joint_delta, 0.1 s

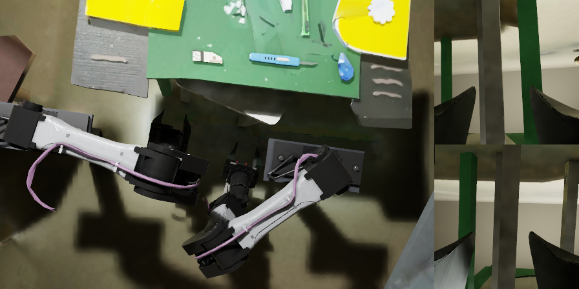R joints 135 191 77 -14 24 -31, 12 -202 182, 69 -11 -71, 12 99 -5, 62. L joints -100 169 66 7 -36 83, 79 34 245, 59 -2 -81, 9 100 4, 63. Camera -1 2 1374, 2 -9 -100, 13 -99 9

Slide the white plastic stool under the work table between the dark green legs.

R503488499498508502499 L497473495503494496501
